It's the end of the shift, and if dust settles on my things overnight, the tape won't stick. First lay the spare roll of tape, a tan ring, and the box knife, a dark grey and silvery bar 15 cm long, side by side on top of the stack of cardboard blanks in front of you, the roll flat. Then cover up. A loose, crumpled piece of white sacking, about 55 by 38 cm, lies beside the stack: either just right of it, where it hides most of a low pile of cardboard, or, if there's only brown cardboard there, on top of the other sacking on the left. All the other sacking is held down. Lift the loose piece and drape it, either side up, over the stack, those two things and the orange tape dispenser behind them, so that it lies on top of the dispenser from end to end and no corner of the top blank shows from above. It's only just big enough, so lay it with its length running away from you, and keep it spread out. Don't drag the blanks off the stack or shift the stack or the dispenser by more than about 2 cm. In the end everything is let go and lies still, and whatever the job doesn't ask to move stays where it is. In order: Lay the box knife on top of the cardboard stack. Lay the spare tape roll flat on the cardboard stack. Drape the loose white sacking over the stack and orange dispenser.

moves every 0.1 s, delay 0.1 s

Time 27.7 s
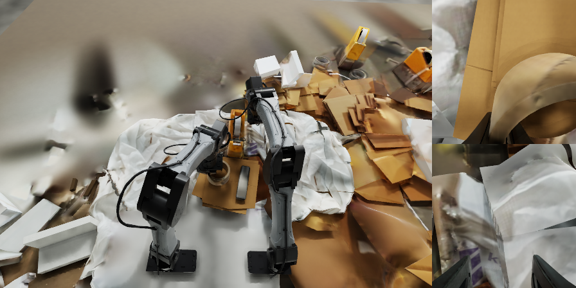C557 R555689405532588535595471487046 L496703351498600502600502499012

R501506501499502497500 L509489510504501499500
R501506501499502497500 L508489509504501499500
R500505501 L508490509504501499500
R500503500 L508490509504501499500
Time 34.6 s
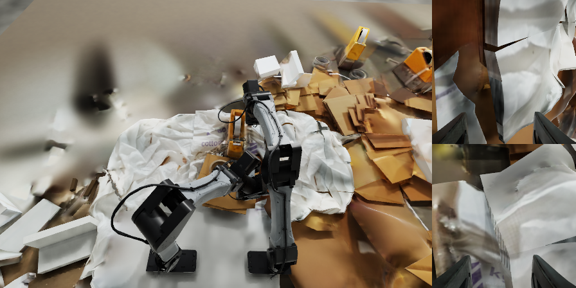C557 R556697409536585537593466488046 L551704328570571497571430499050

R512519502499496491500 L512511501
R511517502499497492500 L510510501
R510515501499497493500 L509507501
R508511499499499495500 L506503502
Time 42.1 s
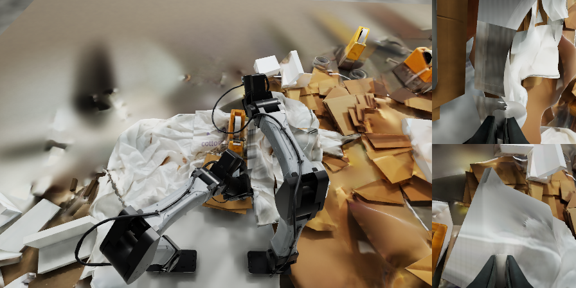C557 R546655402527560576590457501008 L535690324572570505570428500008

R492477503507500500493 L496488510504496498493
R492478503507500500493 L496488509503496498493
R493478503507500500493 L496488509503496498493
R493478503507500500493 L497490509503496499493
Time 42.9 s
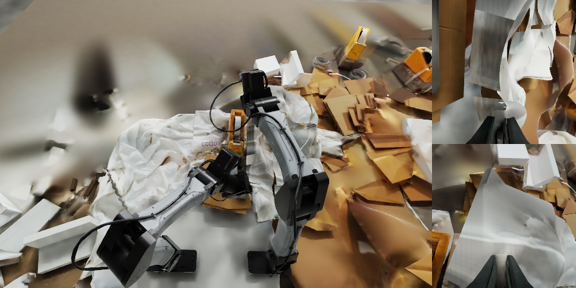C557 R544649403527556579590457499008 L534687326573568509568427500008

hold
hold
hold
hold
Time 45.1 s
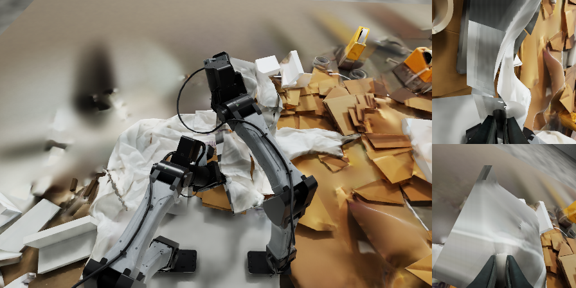C557 R513626399520532593587451499008 L508670327571568520568427503008

R487525510496501491493 L493508492500506497493
R490524509496501491493 L493509492499505497493
R488525510496501492493 L492509492499504497493
R487525510496501492493 L494509492499504497493
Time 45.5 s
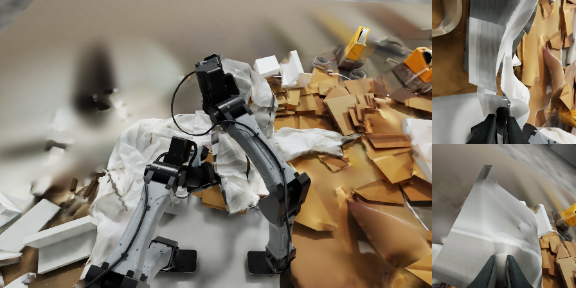C557 R510626399521531593586449498008 L505671327572566519567426502008

R489525510496501492493 L495509492499504497493
R490525510496501492493 L495509493498504498493
R490525509496501492493 L495509493498504498493
R490525509495500493493 L496508494498504498493
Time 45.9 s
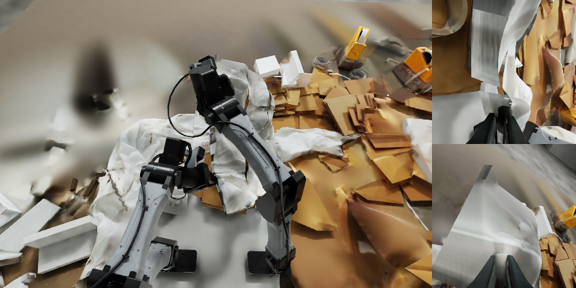C557 R507627399522530593584446497008 L503671327573566520567425502008

R492524509495500493493 L498508494499504497493
R495523509495501494493 L501508495498504498493
R497522509495501494493 L502508494498504498493
R497523508495501494493 L502508494497503498493
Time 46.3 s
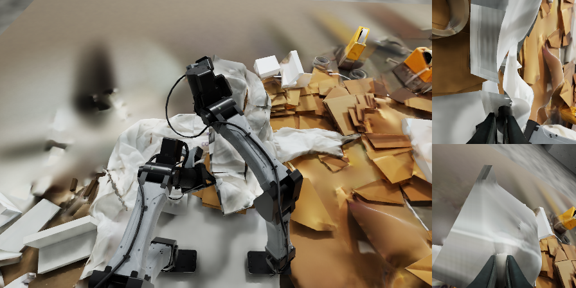C557 R506627400522529593584446497008 L502671327574565520566425500008

R497523508495500494493 L502508495497503498493
R497524508495500494493 L502509495497502498493
R497522507495500495493 L502508495497502499493
R498517505496500496493 L502506496497502499493
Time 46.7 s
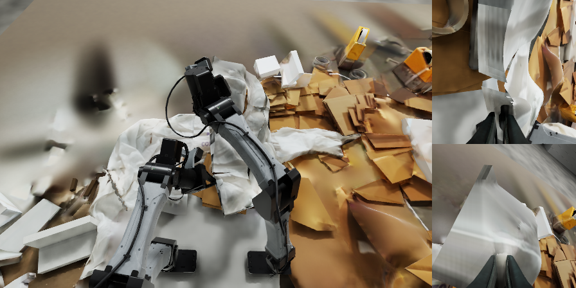C557 R505631401523531592582443498008 L502672326574565518566425500008

R500510502 L502503498
R502504500 L501502499
R502502500 L501501498
R502502500 L500501498
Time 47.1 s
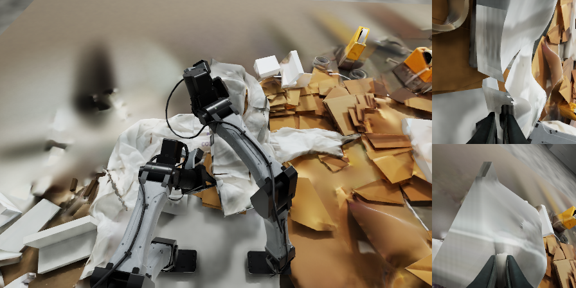C557 R505633402524532592581442499008 L502673326575564517565424500008

R501502500
R501502500
R501502500
R501502500
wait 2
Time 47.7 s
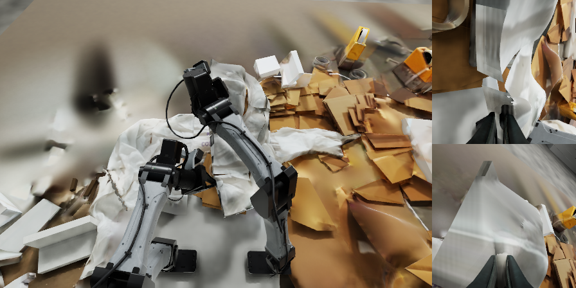C557 R505633402524532592581441500008 L502673326575564516565424500008

hold
hold
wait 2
R492507500500500499493 L492505500
R483515501500501497493 L485511500500500499493
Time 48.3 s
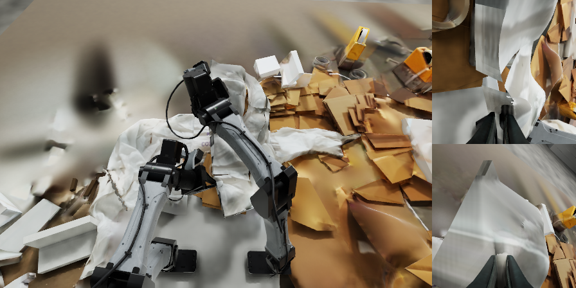C557 R505634402524533591581441500008 L501673325575564516565424501008

R478522502499501495493 L481516499501500498493
R474529504499502494493 L481517499502502498493
R477532506498502493493 L482518499503503498493
R480531505499503493493 L484518499504503498493
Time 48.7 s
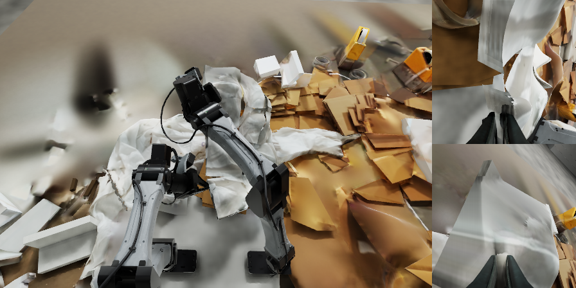C557 R497642402525533591577437502008 L494679325576562517563422505008

R484530505499504494493 L485520499504504498493
R486531505499504494493 L486521498503503499493
R487534506499504494493 L486523498503503500493
R488534506499504494493 L486523498502503501493
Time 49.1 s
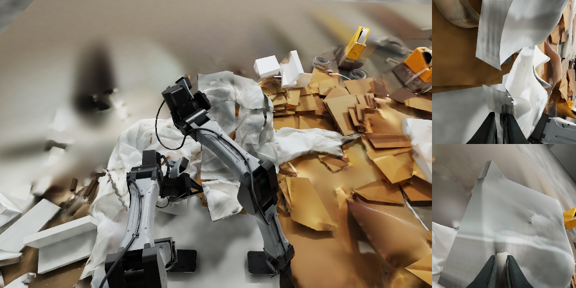C557 R490651402528533590573432502008 L490685324579558517559419503008

R491534505498505494493 L488523498502503502493
R495532505498505495493 L490522498501503503493
R497526505499505496493 L490520499501503503493
R501514504501504498493 L492516500501502504493
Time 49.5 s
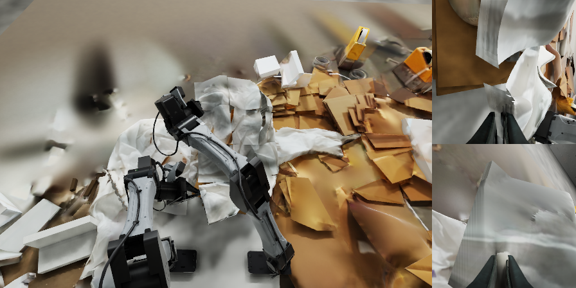C557 R486662403531534589569428503008 L488690324582555516556417501008

R502510503501504499493 L493515499501502505493
R501510503501504499493 L493514499500501505493
R500513503500504499493 L492515499499501505493
R500515504500503498493 L492516499499501505493
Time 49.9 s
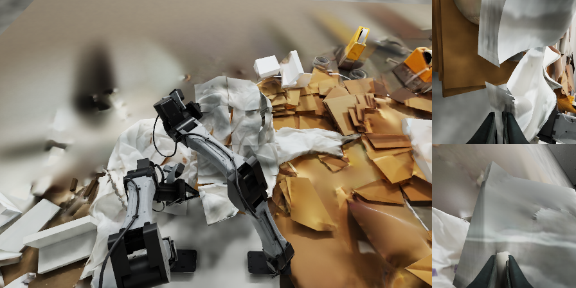C557 R486665403533534588568427502008 L487693323582555515555417501008

R499513503 L492514501500501505493
R499510502 L492514502500501505493
R499513502500502498493 L493514502500501505493
R500513502499502498493 L493512501500500505493
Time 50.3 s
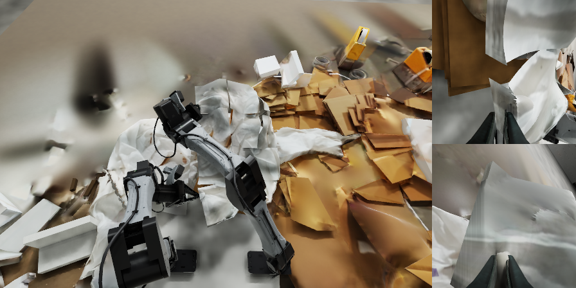C557 R486666404534533588568427501008 L487695323583554514555416501008

R500512502 L494510500500500505493
R500510502 L494508501500500505493
R500508502 L494508501500500505493
R500506502 L494507501500500505493
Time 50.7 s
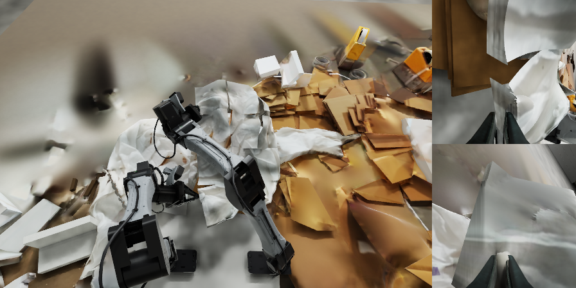C557 R486667404535533588568426501008 L487695323583554514555416501008

R500505501 L494507501500500505493
L495506501500500505493
R501496500 L496505501500500504493
R501495501 L497503501
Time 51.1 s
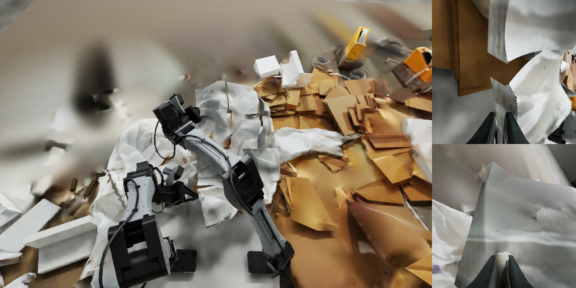C557 R486670404536534587567426501008 L485696323581557514558418500008

R500496501 L498501500
R500496501 L499501500
R499497500
R500499500
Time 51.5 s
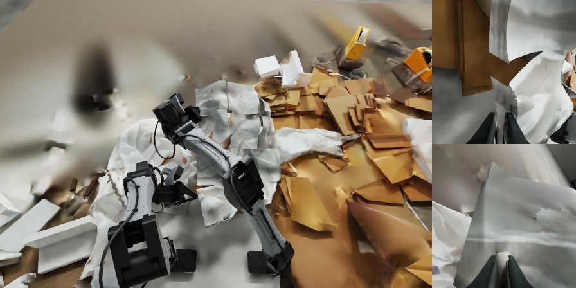C557 R486669404536533587567426500008 L485697323580558515559419500008

R500499500
hold
hold
R500502495 L496501495
R500504490499501500493 L492503489
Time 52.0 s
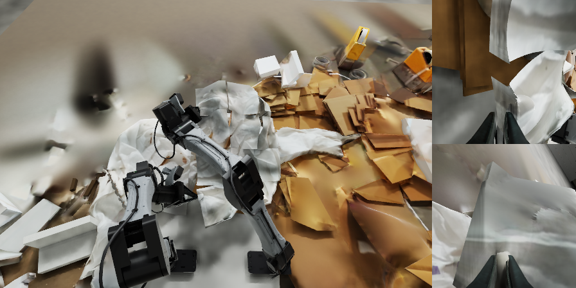C557 R486669404536533587567426500008 L485697323580558515559419501008

R500505490 L493503490
R503506489 L494506489
R505507488499502500493 L494506489
R507508488499503499493 L494506488
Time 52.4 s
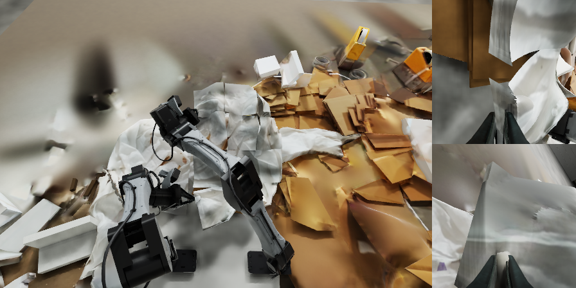C557 R484672402536534587567426501008 L482698320580558515558419503008

R506500490 L496504493502503500493
R507499490 L497505493502503500493
R508501490 L497505493
R510501489500502499493 L497506492
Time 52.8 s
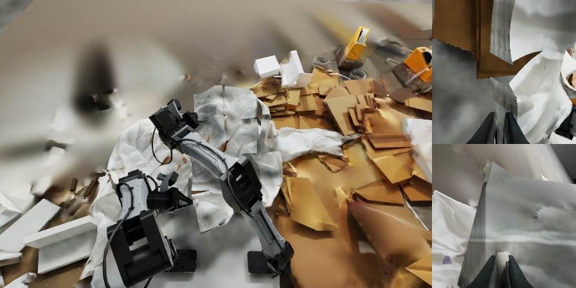C557 R483675400537535586567426502008 L481699318580558515558419501008

R509497490 L496506492
R509492491502503502493 L496505494
R509487492503503502493 L497503496
R510485494503503502493 L499502497
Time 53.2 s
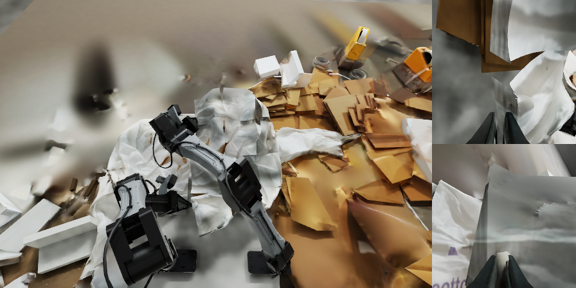C557 R483678398537537586567426503008 L480700316581557515558419500008

R511485494502502501493 L499501497
R511485494
R510486494
R509486495
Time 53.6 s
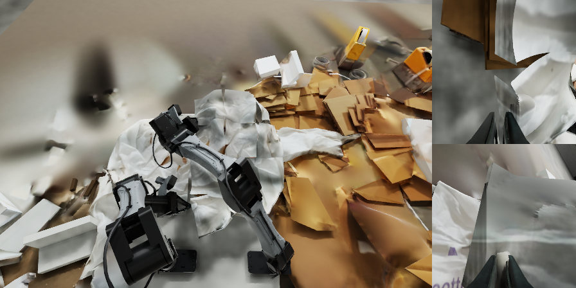C557 R484678398537536585567426502008 L479701316580558514559419500008

R507487497
R506492498
R504499499
R503502500
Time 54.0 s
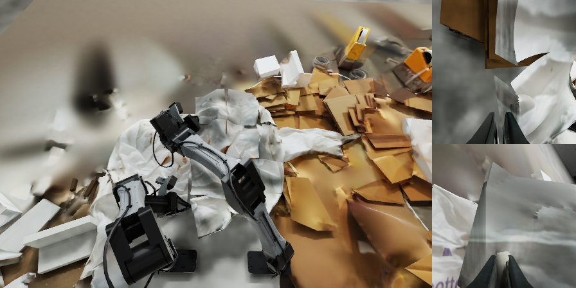C557 R485674396537535586568427500008 L479701315580558513559419499008

R502503501
R501502501
R501502501
R501502501 L501499502
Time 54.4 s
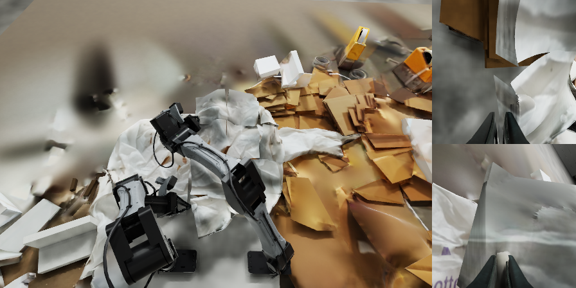C557 R485674396538535586568426501008 L479701315580558513559419499008

R501502501
R501502501
R501502501
R500502501
hold
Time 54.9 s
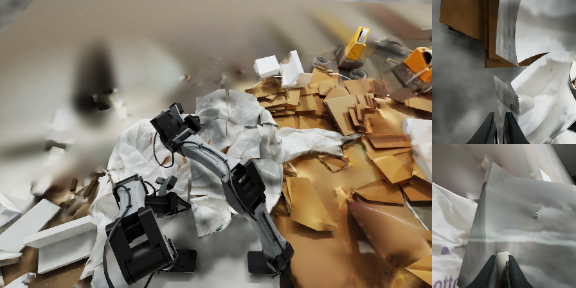C557 R486674397538535586568426500008 L479701315580558514559419500008

hold
hold
hold
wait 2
R500506501499501499493 L500503501
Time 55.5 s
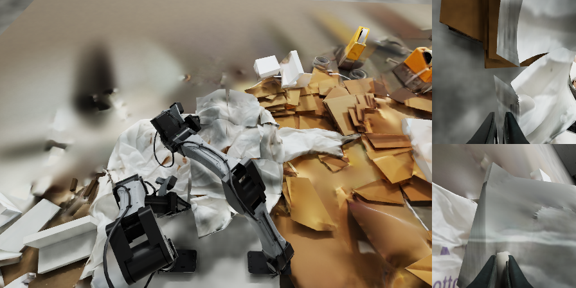C557 R486674397538535586568426500008 L479701315580558514558419500008

R500509501 L501506502500499499493
R500511502499502499493 L502508501500499498493
R499511502 L502505501
R499513503 L502504501
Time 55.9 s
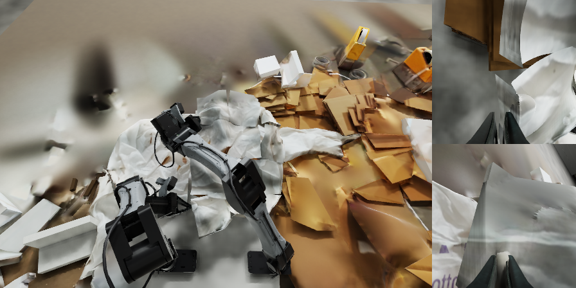C557 R486675396538536585567426501008 L480703315581557514558418500008

R499515504499502499493 L501505502499500497493
R499517504499502498493 L502507501499500497493
R499519504498502498493 L502507501
R499514504 L502503501
